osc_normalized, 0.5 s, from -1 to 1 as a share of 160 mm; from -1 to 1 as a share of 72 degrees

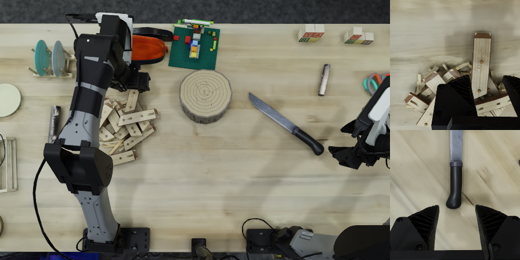R 295 -376 145, 28 38 -88, 80 -60 -1, 55. L 457 211 86, 4 -1 -100, -6 -100 0, 52. Camera 177 10 870, 19 0 -98, 1 -100 0

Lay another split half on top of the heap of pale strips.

[0.000, 0.000, 0.000, 0.000, 0.000, 0.000, -0.20, 0.007, -0.002, -0.266, 0.003, 0.034, -0.001, -0.11]
